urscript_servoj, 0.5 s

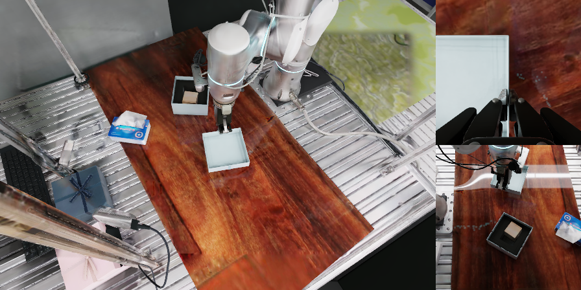R joints 11 -11 18 148 -9 69 56, 352 96 70, 0 0 -100, -30 -95 0, 2. Camera 610 508 893, -23 -39 -89, -88 47 3
servoj([0.1992, -0.1880, 0.3203, 2.5918, -0.1587, 1.1956, 0.9731])
rq_move(250)

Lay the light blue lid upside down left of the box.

servoj([0.2426, -0.2711, 0.2619, 2.6131, -0.2468, 1.2938, 1.0462])
